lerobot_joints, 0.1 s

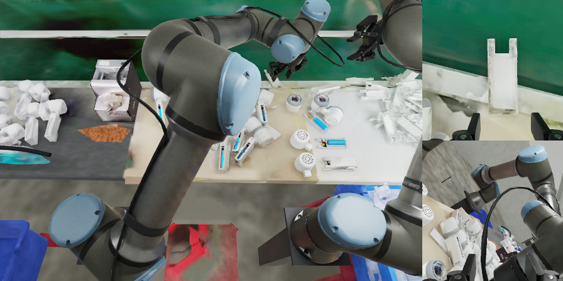R joints -109 -144 -44 -164 130 125, 526 -441 236, -52 85 -8, 39 32 86, 55. L joints -127 -137 -64 -64 98 -52, 578 -265 61, 18 5 -98, 26 -97 0, 57. Camera -118 6 753, 51 0 -86, 0 -100 0
{"right_j1.pos": -109.1, "right_j2.pos": -143.9, "right_j3.pos": -44.3, "right_j4.pos": -163.6, "right_j5.pos": 130.1, "right_j6.pos": 124.9, "right_grip.pos": 63, "left_j1.pos": -127.4, "left_j2.pos": -137.5, "left_j3.pos": -63.5, "left_j4.pos": -64.2, "left_j5.pos": 97.6, "left_j6.pos": -52.3, "left_grip.pos": 65}

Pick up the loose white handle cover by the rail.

{"right_j1.pos": -109.1, "right_j2.pos": -144.0, "right_j3.pos": -44.3, "right_j4.pos": -163.6, "right_j5.pos": 130.1, "right_j6.pos": 124.9, "right_grip.pos": 63, "left_j1.pos": -127.4, "left_j2.pos": -137.6, "left_j3.pos": -63.8, "left_j4.pos": -63.9, "left_j5.pos": 97.6, "left_j6.pos": -52.3, "left_grip.pos": 65}
